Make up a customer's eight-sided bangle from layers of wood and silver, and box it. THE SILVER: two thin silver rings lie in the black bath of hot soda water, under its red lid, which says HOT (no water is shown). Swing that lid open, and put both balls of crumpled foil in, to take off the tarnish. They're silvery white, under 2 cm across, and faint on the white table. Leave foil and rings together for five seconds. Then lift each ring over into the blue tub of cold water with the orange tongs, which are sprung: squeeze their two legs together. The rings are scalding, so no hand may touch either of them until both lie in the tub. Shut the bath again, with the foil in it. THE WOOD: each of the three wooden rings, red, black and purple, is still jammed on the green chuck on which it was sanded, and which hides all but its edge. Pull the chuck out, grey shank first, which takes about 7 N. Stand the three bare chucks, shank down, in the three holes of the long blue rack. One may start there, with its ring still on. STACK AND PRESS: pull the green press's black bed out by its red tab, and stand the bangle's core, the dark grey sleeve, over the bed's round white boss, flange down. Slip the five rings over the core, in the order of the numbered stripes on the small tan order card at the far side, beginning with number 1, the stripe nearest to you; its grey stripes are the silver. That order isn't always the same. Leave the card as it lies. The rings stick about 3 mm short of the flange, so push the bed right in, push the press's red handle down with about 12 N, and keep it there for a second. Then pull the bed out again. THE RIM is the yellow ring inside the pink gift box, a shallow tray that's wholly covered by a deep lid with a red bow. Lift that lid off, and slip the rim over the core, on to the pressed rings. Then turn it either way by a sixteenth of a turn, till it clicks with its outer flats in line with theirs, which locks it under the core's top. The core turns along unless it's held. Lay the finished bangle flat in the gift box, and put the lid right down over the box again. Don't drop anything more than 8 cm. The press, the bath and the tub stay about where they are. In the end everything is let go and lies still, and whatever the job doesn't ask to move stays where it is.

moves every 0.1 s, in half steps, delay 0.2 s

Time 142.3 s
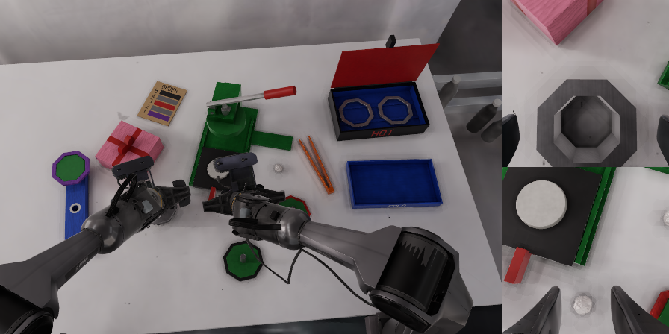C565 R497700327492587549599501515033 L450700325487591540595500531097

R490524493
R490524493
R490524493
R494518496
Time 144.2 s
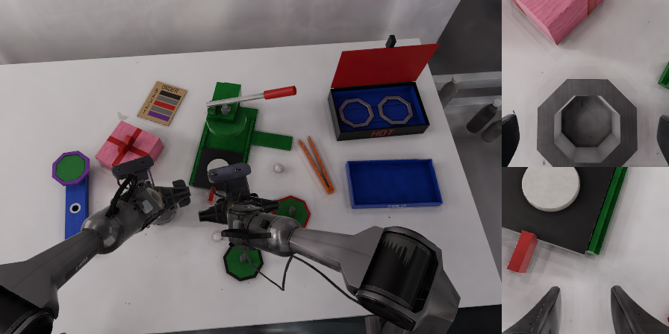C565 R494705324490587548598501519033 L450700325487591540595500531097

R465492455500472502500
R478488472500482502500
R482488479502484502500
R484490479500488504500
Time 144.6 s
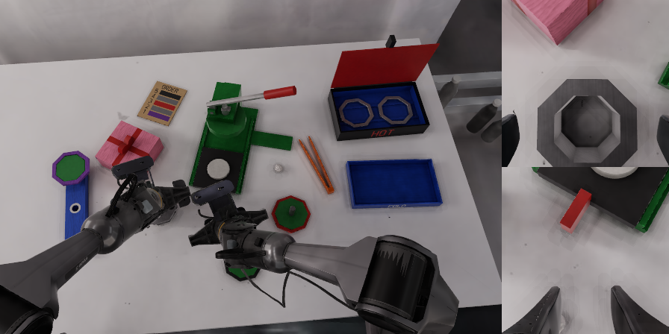C565 R487707315482587546593499538033 L450700325487591540595500531097

R484490479500488504500
R483488481502488504500
R485488483500490504500
R487488483500490502500
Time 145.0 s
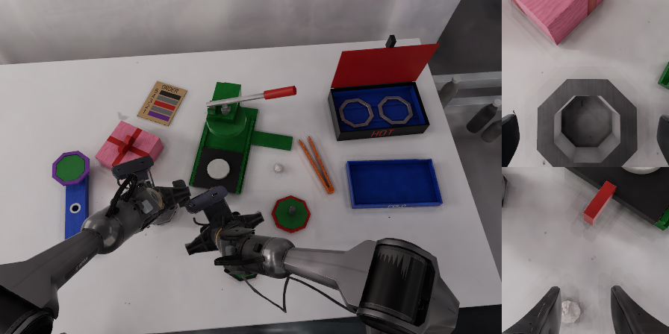C565 R485707313479587544590499544033 L450700325487591540595500531097

R487488485502490502500
R487488485500492504500
R491488489500494504500
R494488494
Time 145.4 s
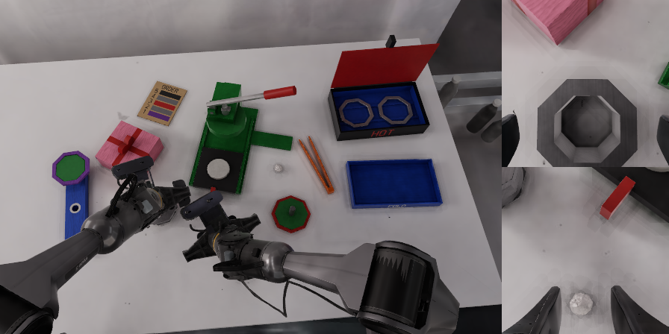C565 R483707310477587543587499549033 L450700325487591540595500531097

R498488496
R498488498
R498488498
R498488498
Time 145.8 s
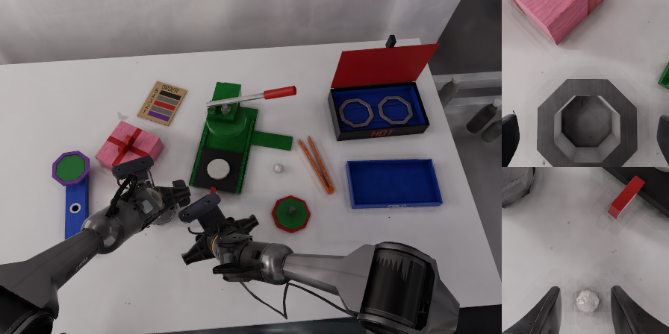C565 R482707309476587543586499551033 L450700325487591540595500531097

R498492498
R498496498
hold
hold
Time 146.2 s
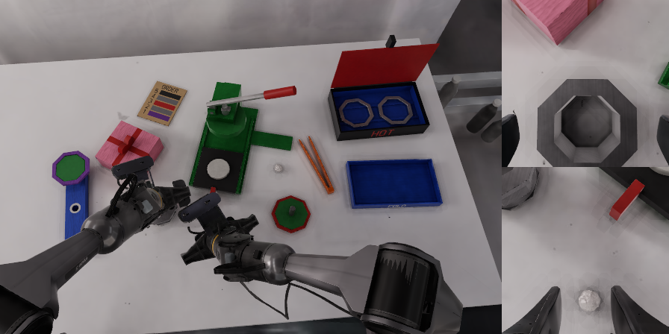C565 R482705309474587543586500551033 L450700325487591540595500531097

hold
L500516500
L500530498500500502500
L502538498
L502540500
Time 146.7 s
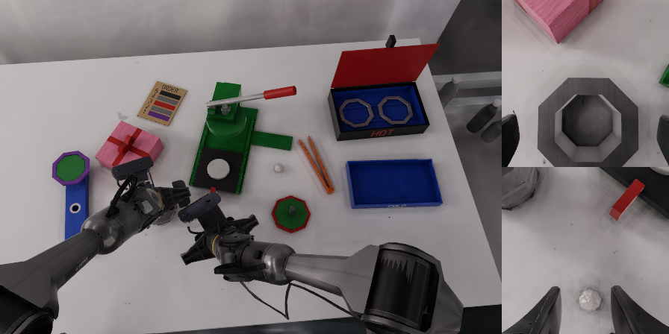C565 R482705309474587543586500551033 L450701324486591540595500532097

R504524502 L504528500
R506550502500502500500 L506518500
R506558502 L506512500
R506558502 L506510500498506502500
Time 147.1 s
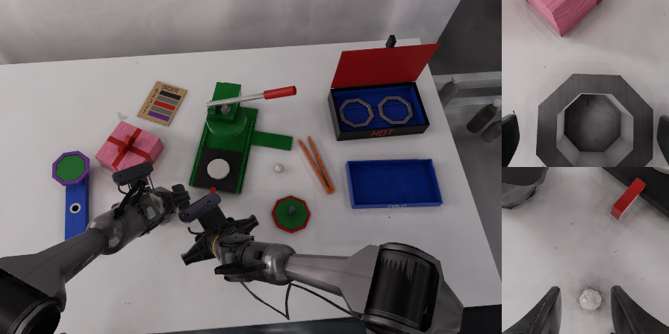C565 R482706309474587543586501551033 L449705324485590540594500534097

R504538502 L506510500498506502500
R502522502 L506510500498506502500
R502514502 L506506500
R504512500 L504504502
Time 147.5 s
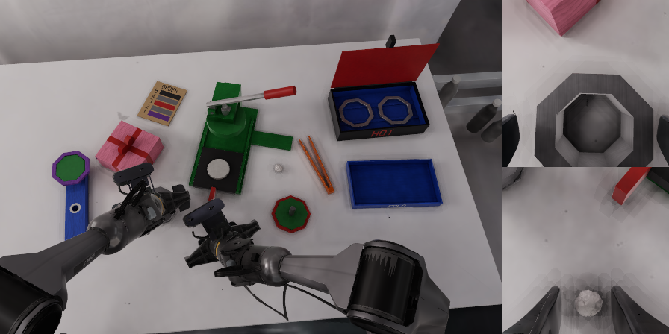C565 R483713309474586543586501551033 L449706324485591540594500534097

R504510500 L502502502500502500473
R502506500 L502500502500502500473
L502498502500500500485
L500498500500500500489
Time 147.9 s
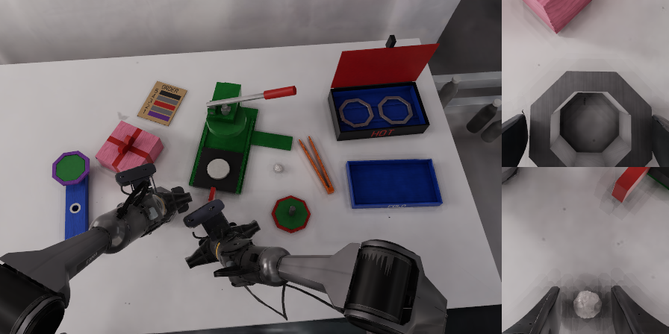C565 R483714309474586543586501551033 L450707324486591540595501532083

L500498500500500500489
L500498500500500500489
R500500500500500500476
R500500500500500500476
R500500500500500500488
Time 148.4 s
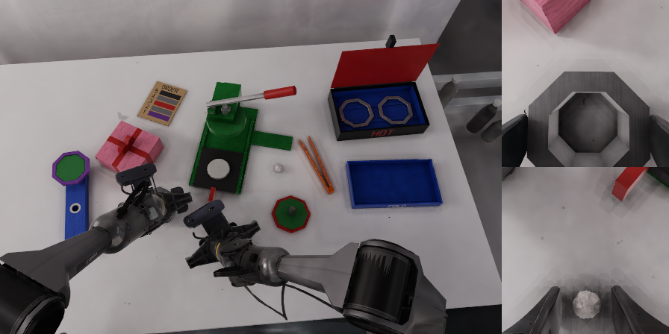C565 R483714309474587543586500551028 L450707324486591540595501532082

R500500500500500500493
R500500500500500500493
R500500500500500500494
hold
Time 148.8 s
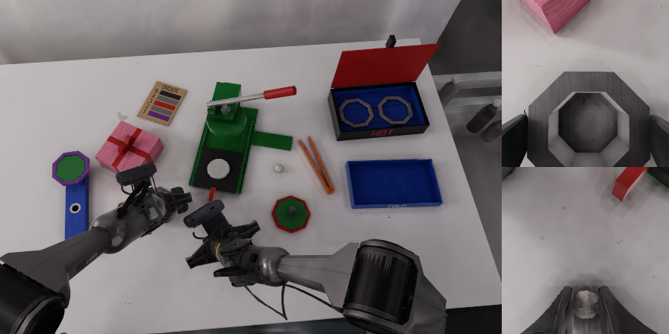C565 R483714309474587543586500551017 L450707324486591540595501531082

hold
L506470500500498496490
L510440501501496492490
L514416499501494490490
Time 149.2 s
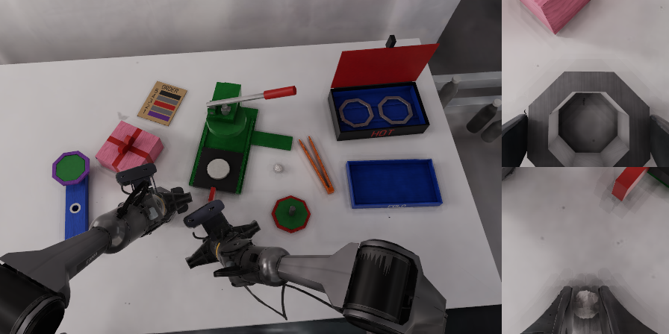C565 R483714309474587543586500551017 L450707324486591539595501531082

L510434501501496492490
R520478503 L518450497499494486490
R542456507498502498490 L526458496500490478490
R557438512 L534452497500488472490
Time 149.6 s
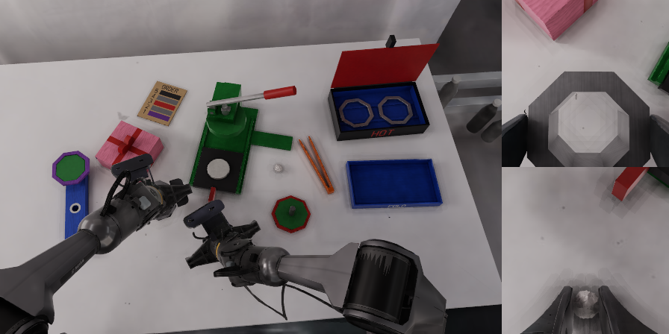C565 R483714309474587543586500551017 L452697324489592538594497534082

R543448511 L524460498502490478490
R552466524498508498490 L524462500500490478490
R563476539498510496490 L526462500500490476490
R574478550496510496490 L532456500500488470490
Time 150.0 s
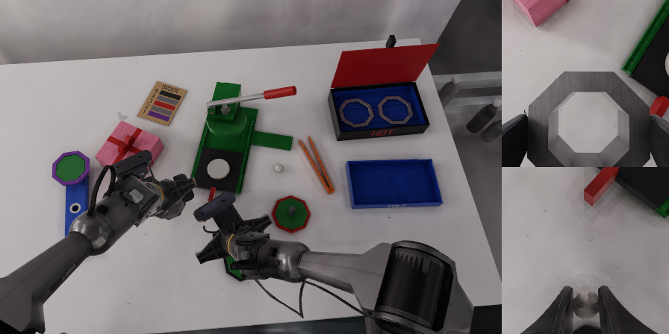C565 R489707310474587542586501551017 L457692323499593536591486538082

R557480538496508498490 L524464500500490476490
R555484538496508498490 L524462502500492476490
R559488543496510498490 L528460500500492474490
R568488553496512498490 L534454501498492470490
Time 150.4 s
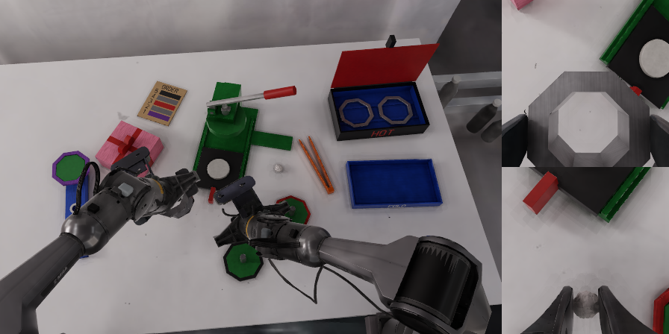C565 R499705317479588542588499547017 L462688322509593535587476543082

R551488540498510500490 L526462502500492476490
R549488540498510502490 L526462502500492476490
R555488546498512502490 L528460500500492474490
R564486555498512502490 L534454501500492470490
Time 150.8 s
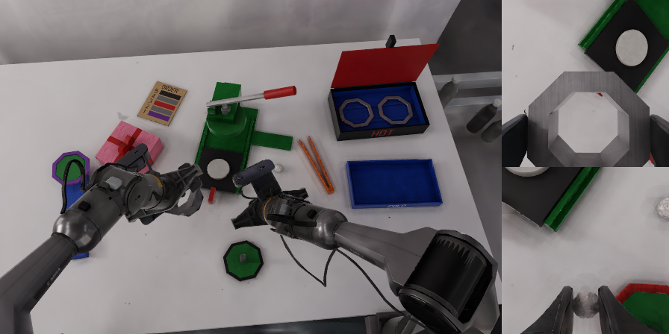C565 R509705324483590541591498542017 L467683321520592533581466547082

R545486541500508502490 L526460502502494476490
R543484543500508504490 L526458502500496476490
R546482552500512504490 L528456502498496472490
R555480564502514504490 L534452501498494468490
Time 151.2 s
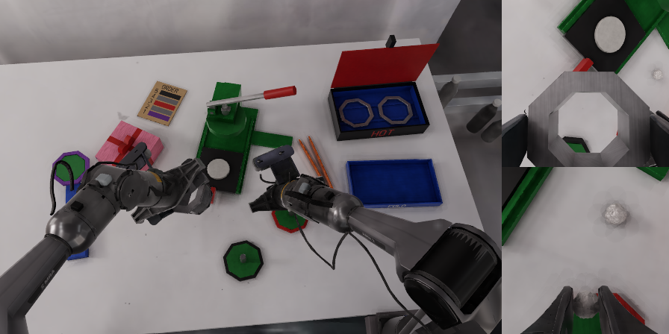C565 R519705331487591540593498536017 L472679321531590531574457551082

R538482549502510502490 L526460502500496476490
R540488549500510500490 L526458502500496476490
R548490554498512500490 L528454500500496472490
R559490565496514500490 L534450501500496468490
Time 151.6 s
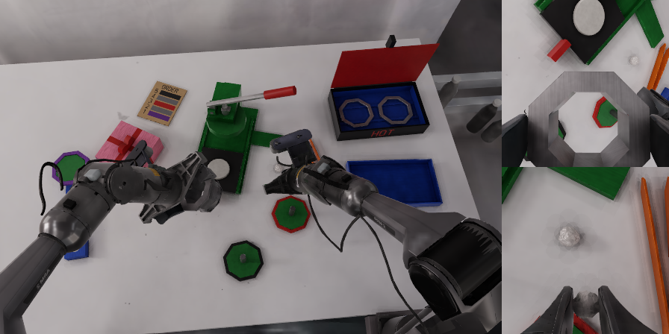C565 R526703340488590541595499531017 L476675320542586529567449554082

R543492547496512502490 L526458500500496474490
R543492547498510500490 L526458500500496474490
R546490554498510500490 L530454500500498472490
R555490564496512500490 L534448501498498468490
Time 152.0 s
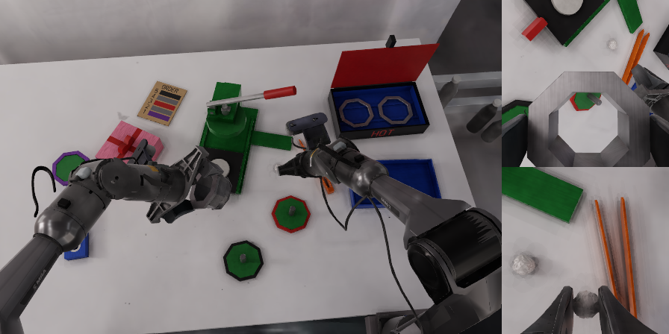C565 R535702348491591540597498524017 L481670320553580528558441556082

R542490549498510502490 L526456500500498476490
R542490549498510502490 L526456500500498474490
R546490556496510502490 L528454500498498472490
R553490566496510502490 L534450499498500468490
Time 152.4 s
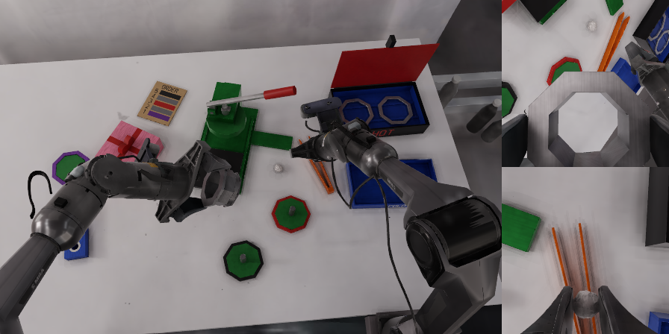C565 R542702357494592539598498519017 L486666319563572527549435558082

R540490549498508502490 L526458498500500474490
R540490549498506502490 L526460498498500474490
R544488555498506502490 L528458498496500472490
R553488566498508502490 L532456496496500468490
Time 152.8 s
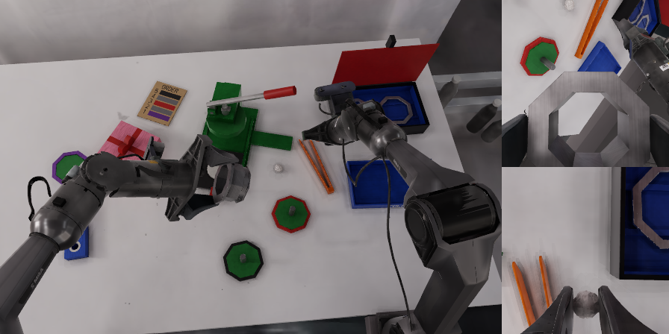C565 R550702366497592538599498514017 L491660319573563526540430559082

R541490547500506502490 L524466498496500476490
R541492547 L524468498496500474490
R544492555500504504490 L528468496494500471490
R548492562 L531466494492502471490
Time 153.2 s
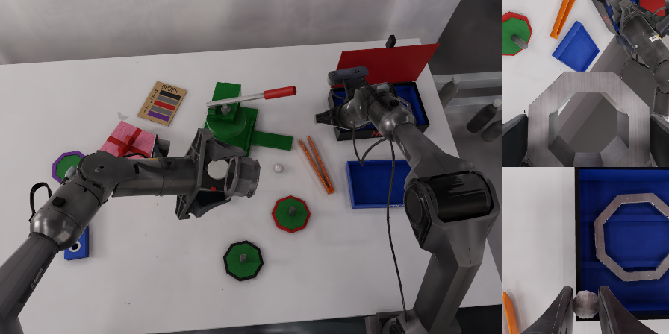C565 R557701375498593537599498511017 L495654319581552526529425560082

R540492549 L524472496492502475490
R528506532 L525476494494502477490
R516516523 L525478494496502480490
R511522519502500504490 L523478494495502482490
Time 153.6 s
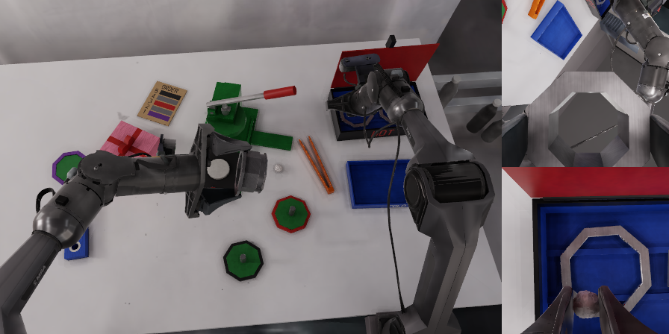C565 R564702383498593537600498509017 L499650319587542525519424562082

R509518519 L519482493495502484490
R508510521506502504490 L515484493495502486490
R506504521508502503490 L513486493495504488490
R507500519508502503490 L513488493495504488490
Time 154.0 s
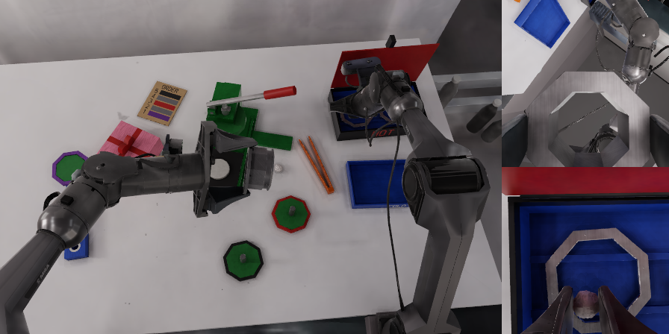C565 R566708385498594535600499510017 L502647319590535525513423562082

R507500519506502502490 L512488495497504488490
R509504517506502502490 L512486495497502488490
R507502517 L510488495497502490490
R505496516506500502490 L509492493497502492490
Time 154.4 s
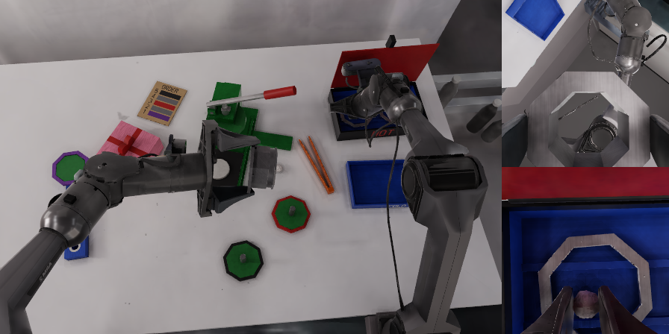C565 R567710386498593536600499509017 L504646319592531524510423563082

R503490512 L506496494496502494490
R503486512506500502490 L504496494
R503486512506502504490 L504496494
R503486512506502504490 L504496494
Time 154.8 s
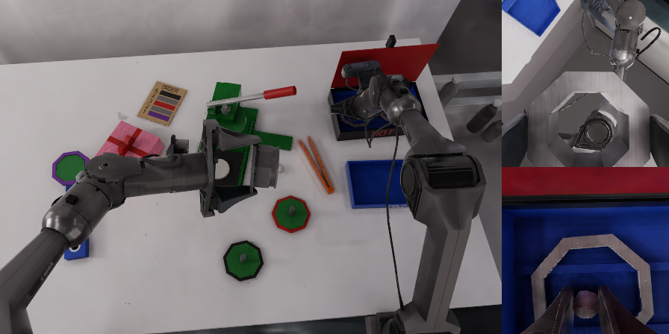C565 R567712386498593536600499509017 L504645319593529524508423563082

R501488510 L502498494
R499490508
R500494504
R500496502
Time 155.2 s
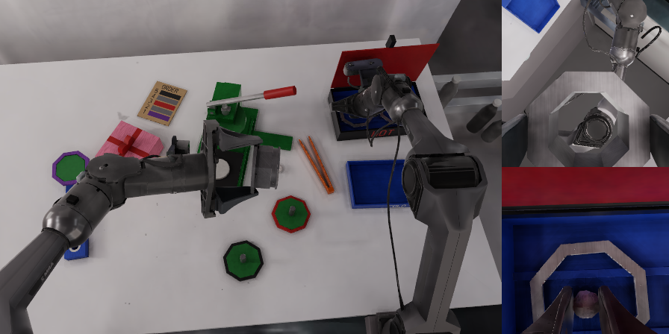C565 R568711387497593537600500508017 L505645318593528523507424564082

hold
hold
R500498500500500500514
R500498500500500500514
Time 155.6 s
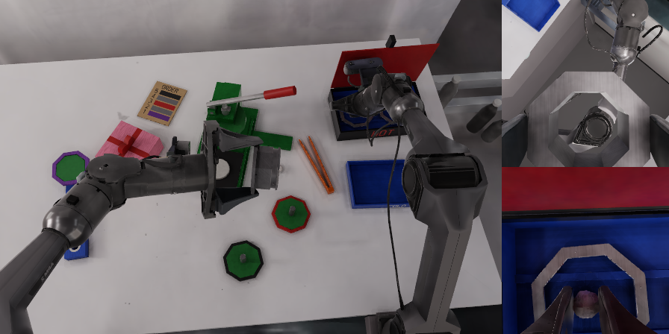C565 R568710388496593538600500508017 L505645318593528523507424564082

R500498500500500500510
hold
hold
hold
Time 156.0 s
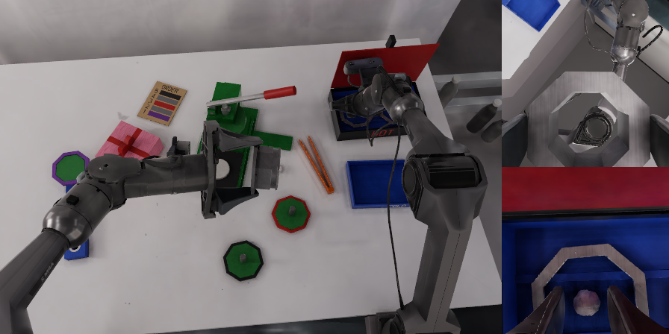C565 R568710388496593538600500508029 L505645318593528523507424564082

hold
R493454487498504506500
R488410477497508512500
R473402456494516524500
R464414439491522533500
R457440429487526541500
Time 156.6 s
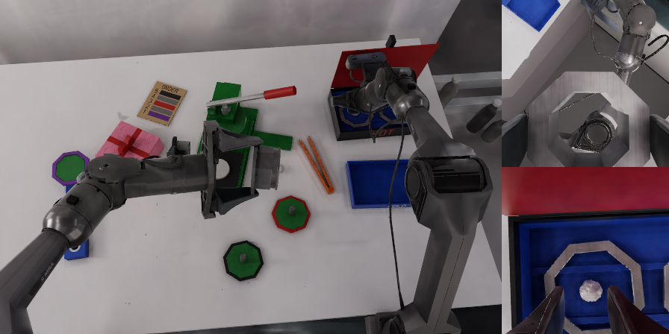C565 R566702386494592538600504507029 L505645318593528523507424564082

R456460420483526543500
R456466420483526545540
R454464420483526545540
R454460422483526545540
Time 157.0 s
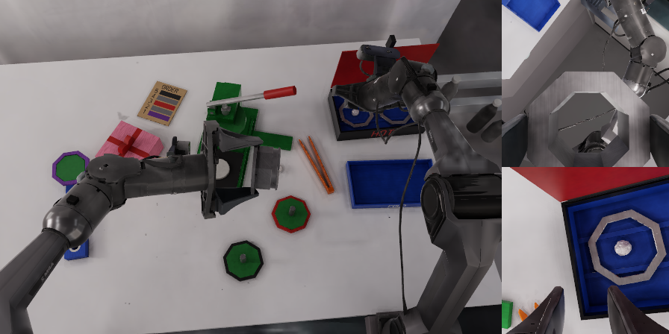C565 R560689377479591537597525493037 L505645318593528523507424564082

R454458422483526545527
R454458422483524545514
R454460420483524545500
R452460420483522545500
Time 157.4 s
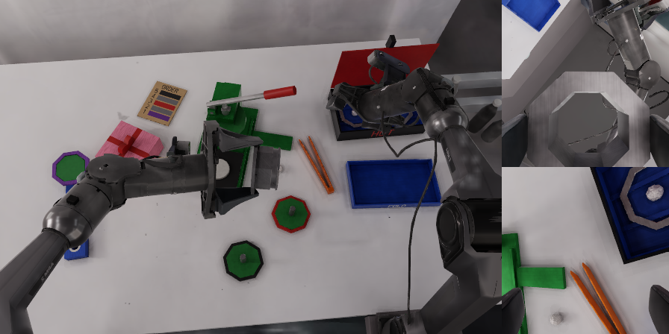C565 R553681366463586535585547477087 L505645318593528523507424564082

R452458422481522545500
R452458422480520547500
R452456422480520547500
R452456420480518549500
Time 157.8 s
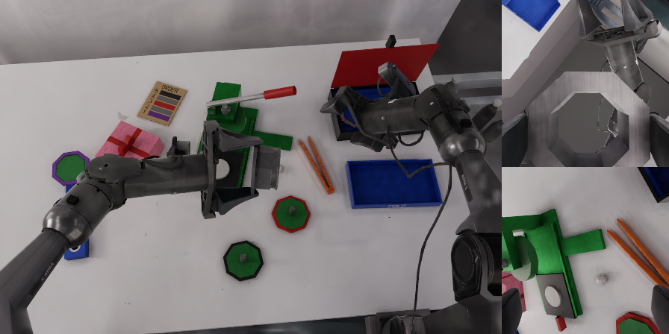C565 R546672354447577536567564463089 L505645318593528523507424564082

R450456420482516549500
R450454420482514549500
R450454420482514549500
R450452420482512551500
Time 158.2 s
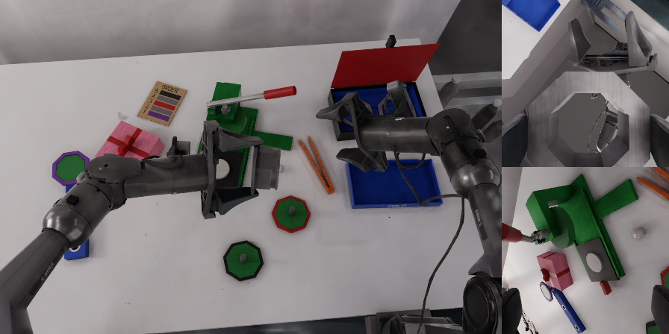C565 R539663343433564538544575451089 L505645318593528523507424564082

R450452418482510551500
R448450418482506551500
R446450416482502553500
R438454423484498547500
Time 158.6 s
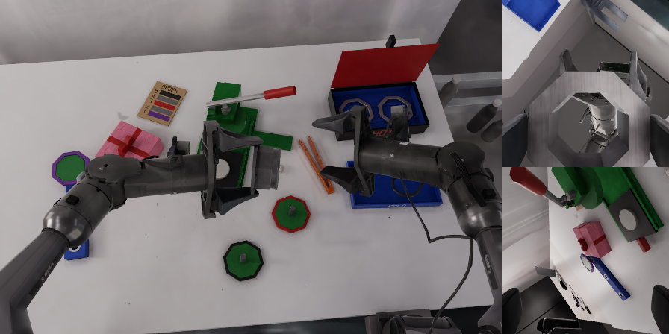C565 R532654331422547542518581444089 L505645318593528523507424564082

R435462433485494541500
R438470447487494533500
R462484469490498521500
R465496485493500512500
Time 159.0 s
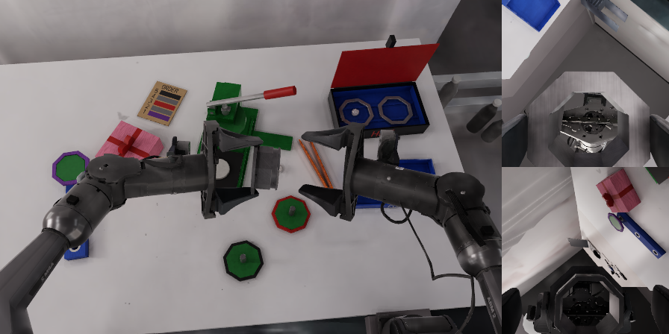C565 R522645319413529539499579439089 L505645318593528523507424564082

R464504495494500506500
R460508495494498504500
R468510498494498502500
R474510502494498502500
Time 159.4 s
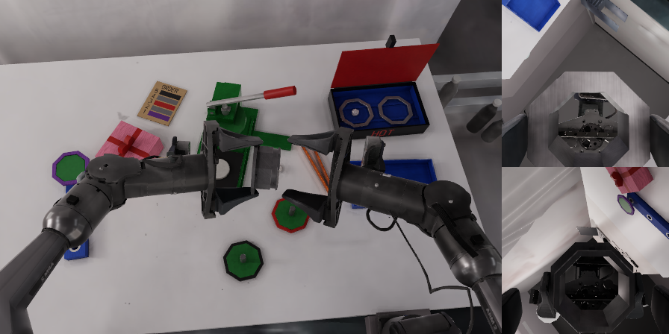C565 R516642317411523539494579438089 L505645318593528523507424564082

R476512504494500502500
R476508504
R478508502
R478508502
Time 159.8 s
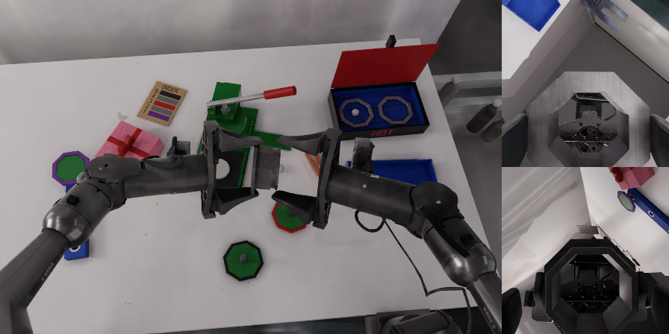C565 R512643317411523539493578437089 L505645318593528523507424564082

R478508502
R484508503
R490508503
R492508501
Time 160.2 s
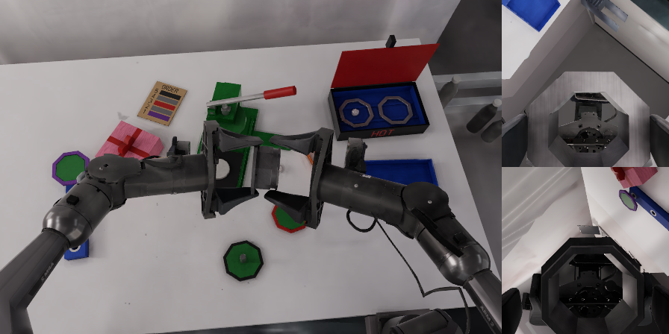C565 R509643317411523539492578437089 L505645318593528523507424564082

R492508499
R492508499
R494510500
R496508500
R496504500
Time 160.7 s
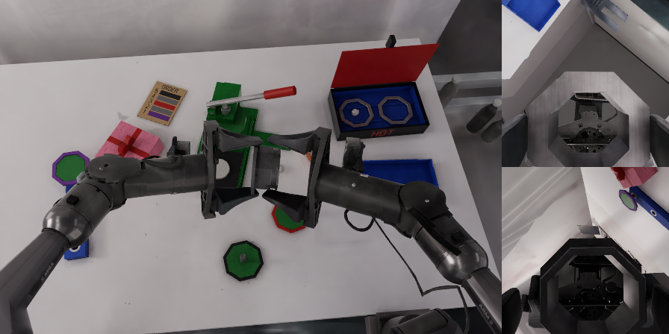C565 R509643317411523539492577437089 L505645318593528523507424564082

R498502498
hold
hold
hold
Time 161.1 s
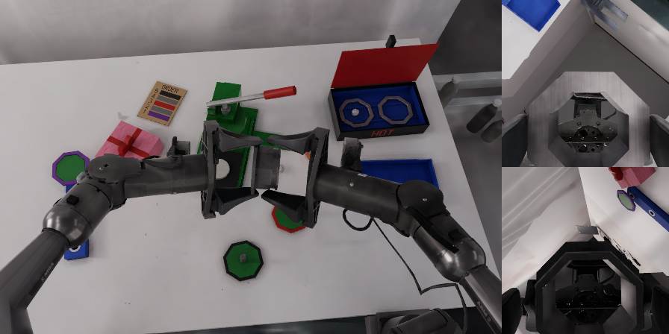C565 R508644317411523538493577436089 L505645318593528523507424564082

R500500498500500500463
R500500498500500500463
R500500498500500500477
R500500500500500500489
R500500500500500500489
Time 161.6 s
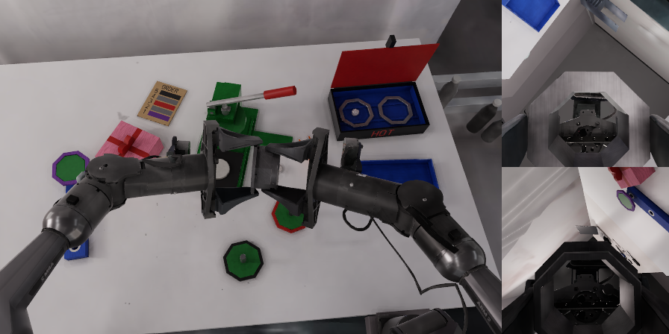C565 R508644317411523538493577436064 L505644318593528523507424564082

R500500500500500500489
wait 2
L500500500500500502517
L500500500500500502517
L500500500500500500511
hold
